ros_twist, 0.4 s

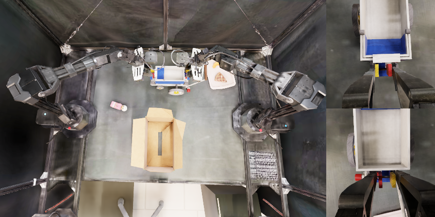R 222 -106 145, -1 39 -92, 100 1 -1, 23. L 221 69 147, 0 -55 -83, -100 -1 1, 24. Camera -144 -1 987, 21 1 -98, 2 -100 -1

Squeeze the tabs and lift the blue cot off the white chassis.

right_twist: {linear: {x: -0.004, y: -0.007, z: -0.012}, angular: {x: -0.01, y: 0.01, z: 0.01}}
right_gripper: {position: 0.018}
left_twist: {linear: {x: 0.001, y: 0.006, z: -0.014}, angular: {x: 0.01, y: 0.00, z: 0.02}}
left_gripper: {position: 0.018}
